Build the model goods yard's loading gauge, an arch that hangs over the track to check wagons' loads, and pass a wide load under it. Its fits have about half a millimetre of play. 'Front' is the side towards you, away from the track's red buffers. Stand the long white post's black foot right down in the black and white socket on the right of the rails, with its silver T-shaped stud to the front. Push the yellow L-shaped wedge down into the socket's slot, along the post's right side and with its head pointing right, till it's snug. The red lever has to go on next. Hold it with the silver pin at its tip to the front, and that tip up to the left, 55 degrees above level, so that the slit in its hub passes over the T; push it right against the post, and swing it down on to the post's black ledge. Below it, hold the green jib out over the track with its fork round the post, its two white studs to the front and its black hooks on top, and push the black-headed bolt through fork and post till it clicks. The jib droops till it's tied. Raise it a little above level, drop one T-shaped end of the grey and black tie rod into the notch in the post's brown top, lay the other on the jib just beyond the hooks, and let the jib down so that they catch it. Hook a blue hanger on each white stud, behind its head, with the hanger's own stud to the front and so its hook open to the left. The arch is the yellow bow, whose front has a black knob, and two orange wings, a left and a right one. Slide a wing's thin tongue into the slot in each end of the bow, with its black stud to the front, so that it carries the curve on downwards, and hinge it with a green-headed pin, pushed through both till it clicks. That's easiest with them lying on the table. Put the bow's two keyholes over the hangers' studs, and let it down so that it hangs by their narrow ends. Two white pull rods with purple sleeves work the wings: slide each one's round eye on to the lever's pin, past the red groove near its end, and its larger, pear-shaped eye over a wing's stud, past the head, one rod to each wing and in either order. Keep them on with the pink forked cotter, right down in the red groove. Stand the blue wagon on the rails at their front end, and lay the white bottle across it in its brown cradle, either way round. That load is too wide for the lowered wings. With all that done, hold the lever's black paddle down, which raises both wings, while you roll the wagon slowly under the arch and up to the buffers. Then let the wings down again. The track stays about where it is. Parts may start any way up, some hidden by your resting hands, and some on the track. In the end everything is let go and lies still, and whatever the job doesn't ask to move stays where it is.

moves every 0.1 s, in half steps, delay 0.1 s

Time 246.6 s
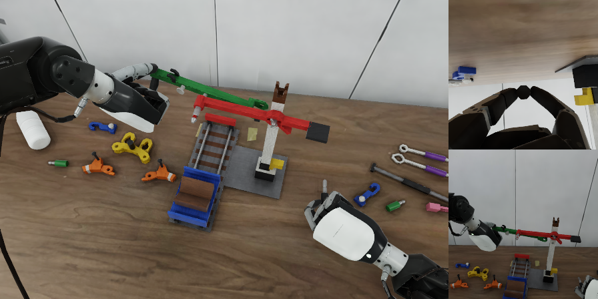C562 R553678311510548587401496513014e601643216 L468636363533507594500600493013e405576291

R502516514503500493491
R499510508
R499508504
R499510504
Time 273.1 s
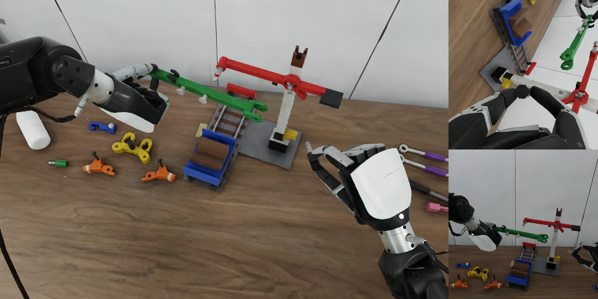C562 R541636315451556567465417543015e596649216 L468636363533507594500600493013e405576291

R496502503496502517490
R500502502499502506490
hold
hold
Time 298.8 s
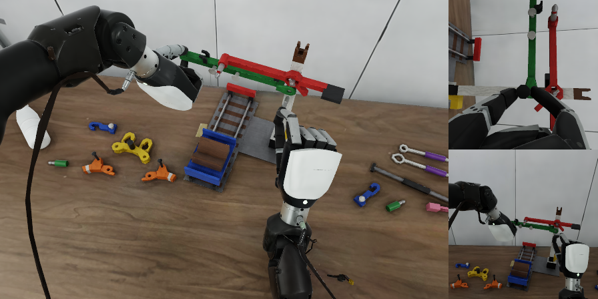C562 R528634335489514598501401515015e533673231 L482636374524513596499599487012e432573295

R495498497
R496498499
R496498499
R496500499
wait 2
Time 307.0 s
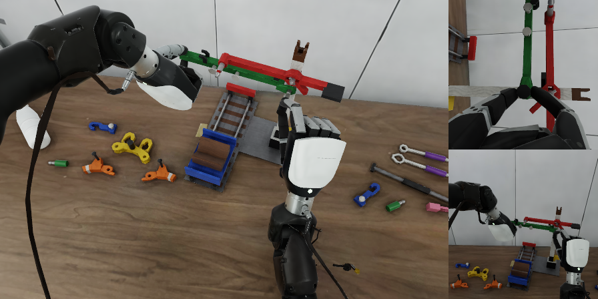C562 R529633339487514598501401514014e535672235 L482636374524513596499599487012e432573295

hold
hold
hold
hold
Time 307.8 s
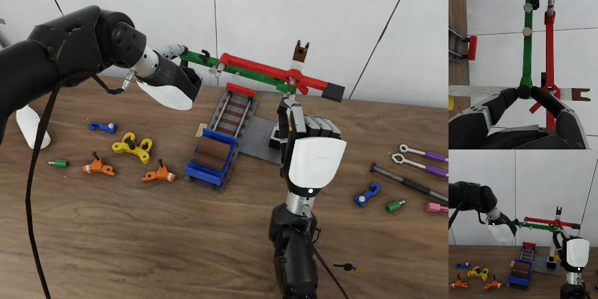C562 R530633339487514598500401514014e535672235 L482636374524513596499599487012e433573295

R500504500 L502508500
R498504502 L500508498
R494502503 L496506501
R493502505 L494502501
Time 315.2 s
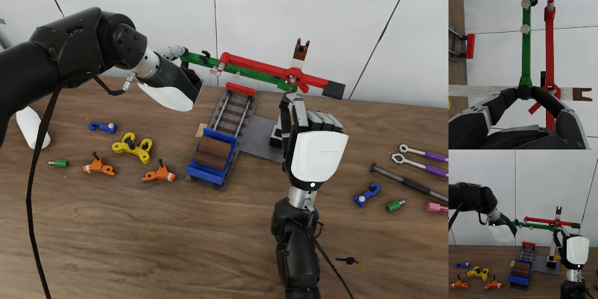C562 R531632342487514598500401514014e536670238 L482636374524513596499599487012e433574295

R500500500
R500500500
hold
hold
hold
R500500502
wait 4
R500502498500500500518
R497502494500500500518
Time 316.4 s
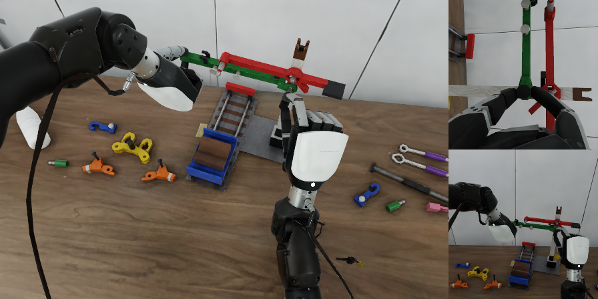C562 R531632342487514598500401514015e536670238 L482636374524513596499599487012e433574295

R497500496500500500511
R499498496502500500505
R498498488
R497498482
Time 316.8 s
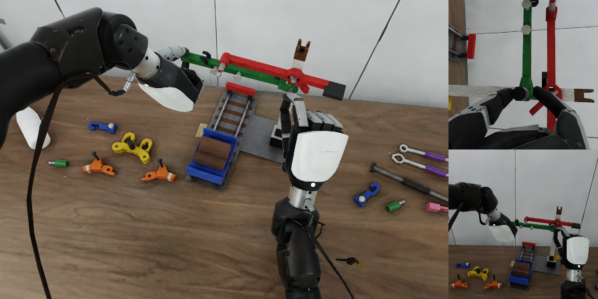C562 R531633341487515598500401515023e536671238 L483636374524513596499599487012e433574295

R492498475
R488500471
R491500477
R493500481
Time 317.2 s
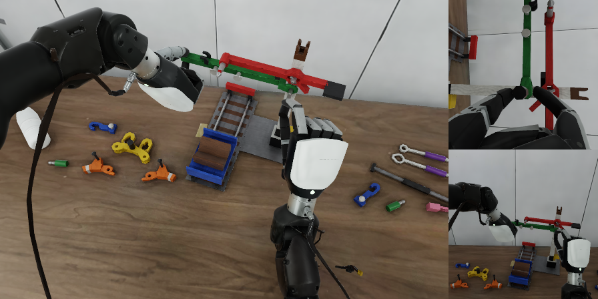C562 R530632338487514598500401514023e536672234 L483636374524513596499599487012e433574295

R493500481
R494500485
R497500490500500500475
R497500496500500500475
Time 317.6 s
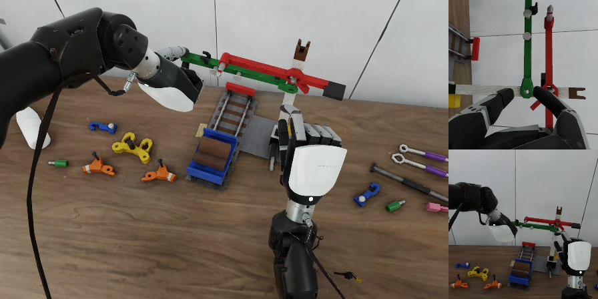C562 R529633335487515598500401515006e535673232 L483636374524513596499599487012e433574295

R496502501
R497506507
R497504505
R499502504
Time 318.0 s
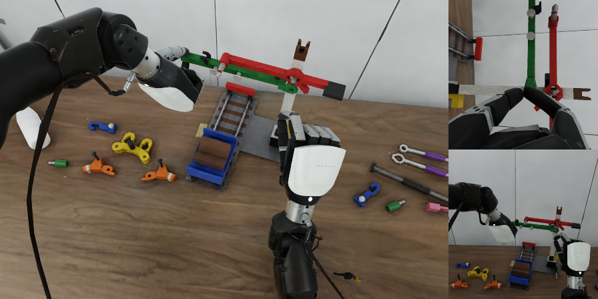C562 R529635336487516598500401516000e535673232 L483636374524513596499599487012e433574295

R499502506
R499502504
hold
R500494498
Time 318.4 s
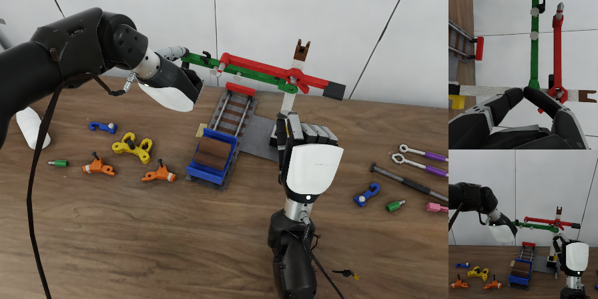C562 R529636337487516598500401516000e535673233 L483636374524513596499599487012e433574295

R502494498
R502494498
hold
hold
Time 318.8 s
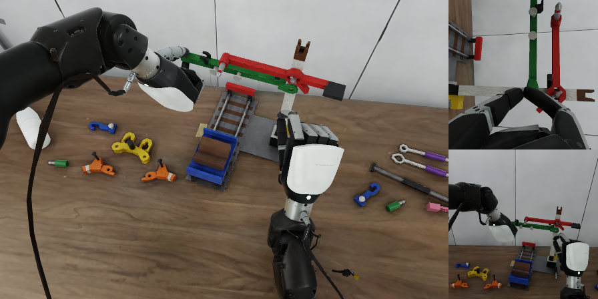C562 R529635337487515598500401515000e535673233 L483636374524513596499599487012e433574295

hold
hold
R500500502
R501500504
R503500506
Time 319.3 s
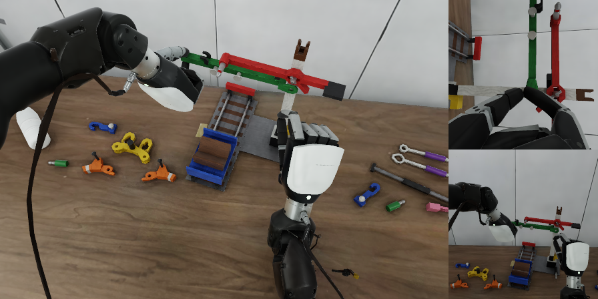C562 R529635337487515598500401515000e535672233 L483636374524513596499599487012e433574295

R503500508
R503500508
R503500508
R503498508
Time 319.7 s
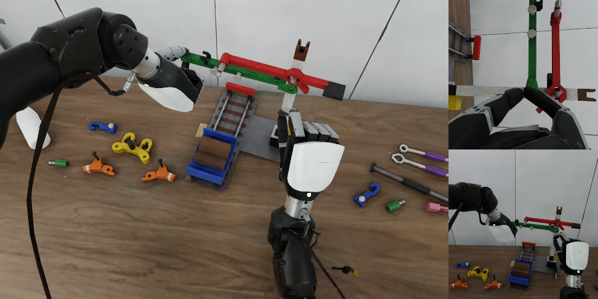C562 R529635338487515598501401515000e535672235 L483636374524513596499599487012e433574295

R503500508
R503500508
R503500508
R503498508
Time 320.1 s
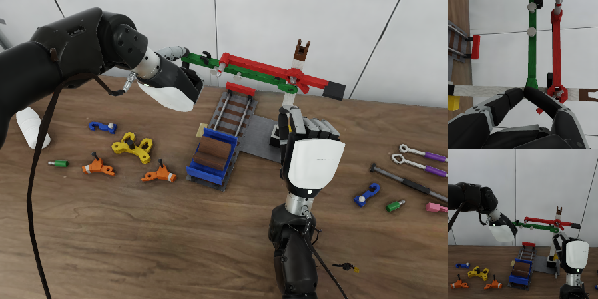C562 R530635340487515598501401515000e536671236 L483636374524513596499599487012e433574295

R503498508
R503500506
R503500506
R503500508
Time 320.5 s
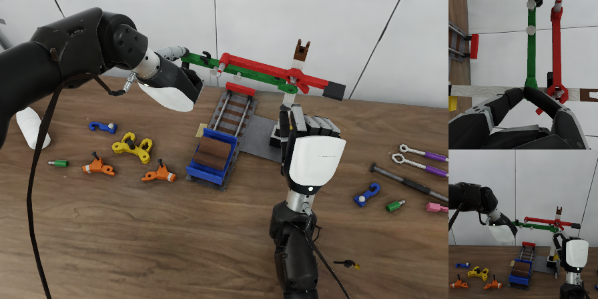C562 R530635341487515598501401515000e536671237 L483636374524513596499599487012e433574295

R503500508
R503500508
R503500508
R503500508
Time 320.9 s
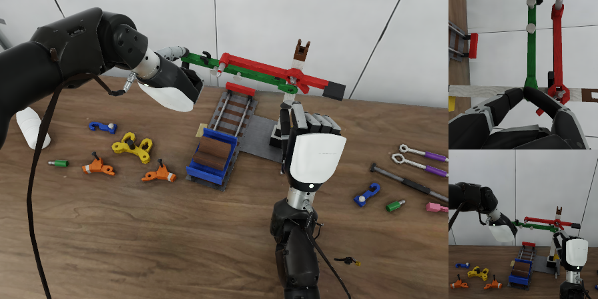C562 R531635343487515598501401515000e536670238 L483636374524513596499599487012e433574295

R503498506
hold
hold
hold
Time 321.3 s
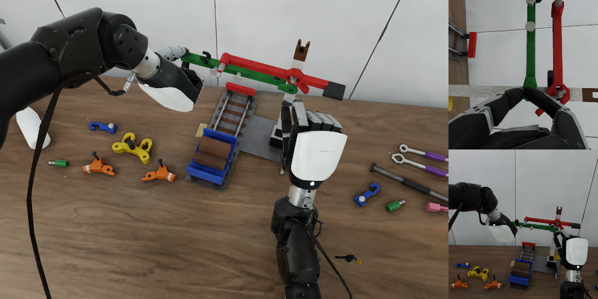C562 R531635343487515598501401515000e537670239 L483636374524513596499599487012e433574295

hold
R500502502
R501500504
hold
R500500502
R500500502
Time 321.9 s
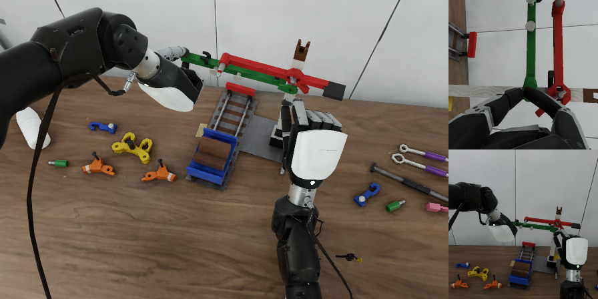C562 R531635344487515598500401515000e537669240 L483636374524513596499599487012e433574295

hold
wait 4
R502500502
R503500504
hold
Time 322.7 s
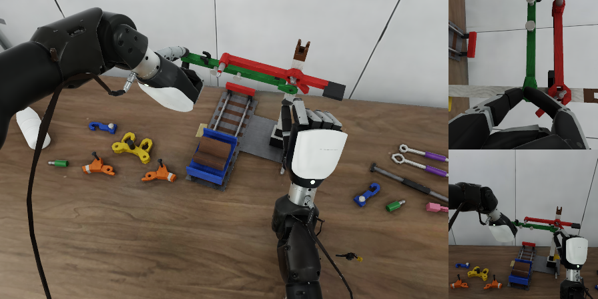C562 R532635344487515598500401515000e537669240 L483636374524513596499599487012e433574295

hold
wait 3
L500494500501500504491
L500490500501500506491
L500484500503500508491
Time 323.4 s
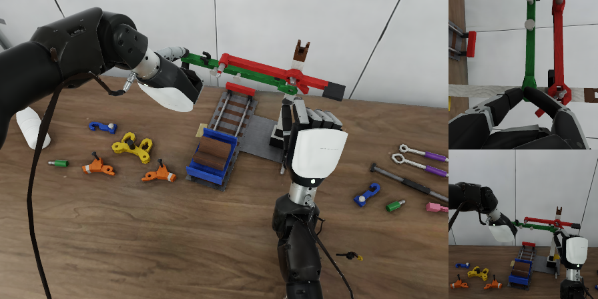C562 R532635344487515598500401515000e537669240 L483636373524514596498599486012e433573295

L500480502505502509491
L500478502505502509491
L502480502503500510491
L502480502503500510491
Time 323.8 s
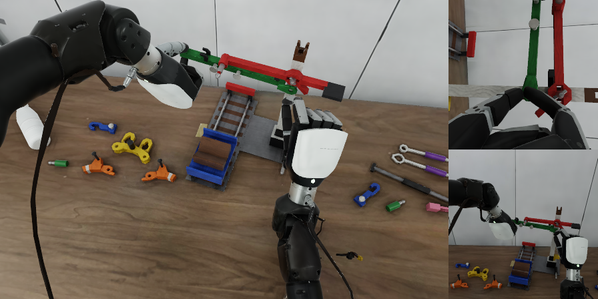C562 R532635344487515598500401515000e537669240 L482633374524513596493599488012e435571294

L504478501505500509491
L502476502505500509491
L502476502503500510491
L504480499503500510491
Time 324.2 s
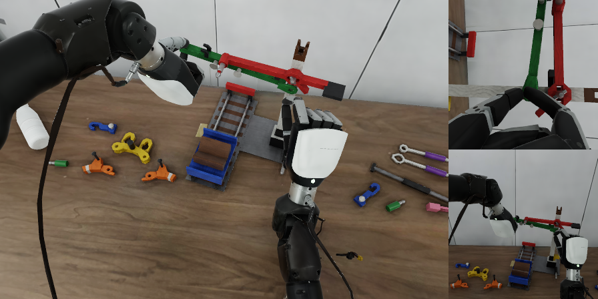C562 R532635344487515598500401515000e537669240 L483630374523512597488599490012e437568293

L502482502505500507491
L502486502503500506491
L500492502
hold
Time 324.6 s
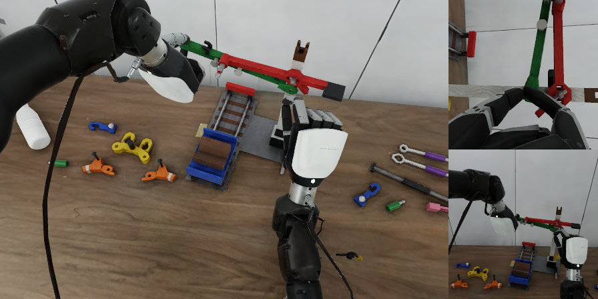C562 R532635344487515598500401515000e537669240 L483628374523512597484598491012e439567293

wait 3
R500500502
hold
R501500504
hold
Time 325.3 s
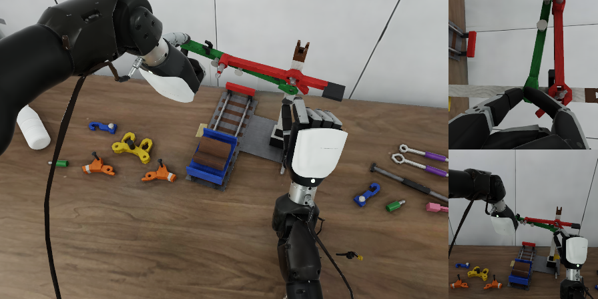C562 R532635345487515598500401515000e537669241 L483628374523512597483598492012e439567293

hold
hold
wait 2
R500500502
R501500504
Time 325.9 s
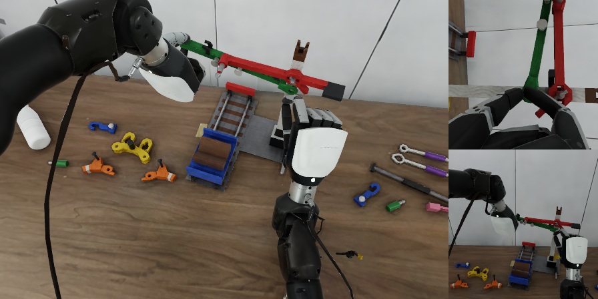C562 R532635345487515598500401515000e537669241 L483627374523512597483598492012e439567293

R501500504
R503500504
hold
hold
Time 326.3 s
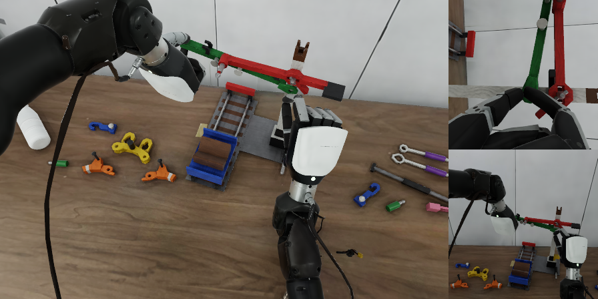C562 R532635346487515598500401515000e537668242 L483627374523512597483598492012e439567293

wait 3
R500500502
R501500504
R501500504
hold
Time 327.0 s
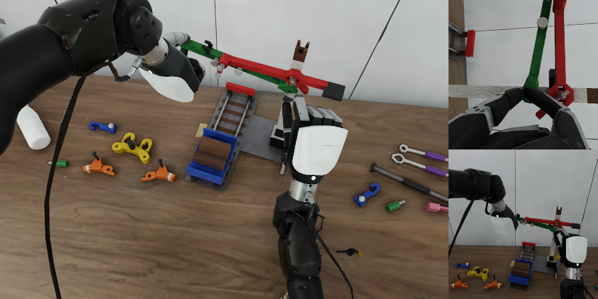C562 R532635346487515598500401515000e537668242 L483627374523512597483598492012e439567293

hold
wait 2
R499500492
R496500486
R493502477
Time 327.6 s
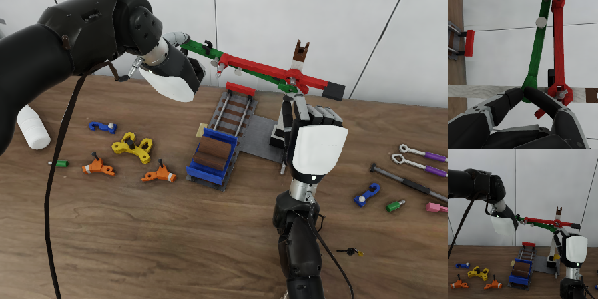C562 R532635346487514598500401514000e537668242 L483627374523512597483598492012e439567293

R490508473498502500500
R486512470
R484512472
R488514475
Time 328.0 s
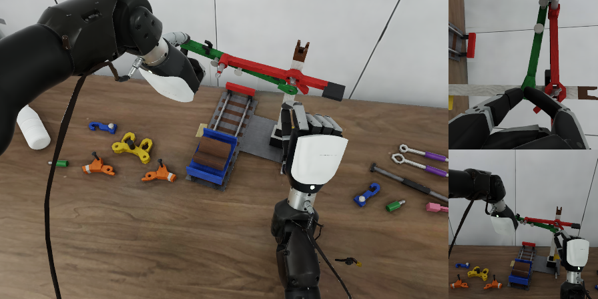C562 R531635341487513598501401513000e536671238 L483627374523512597483598492012e439567293

R493512483
R494510487
R492510487
R490510485
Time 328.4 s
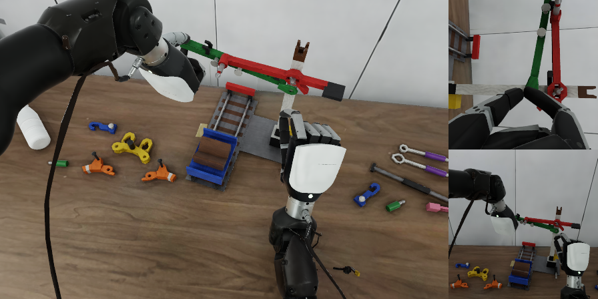C562 R530636337487513598501401513000e535672234 L483627374523512597483598492012e439567293

R492512485
R492512485
R495510491
R495508495
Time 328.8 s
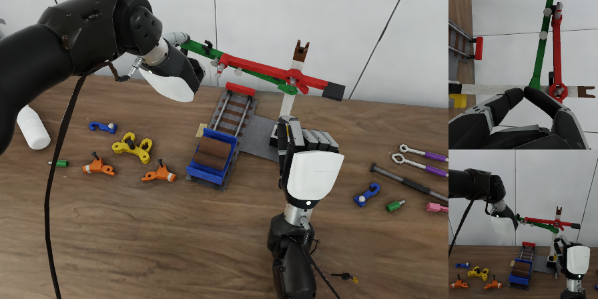C562 R529637335487513598501401513000e535673231 L483627374523512597483598492012e439567293

R496506499
R496504501
R496504501
R496504501
R496504501
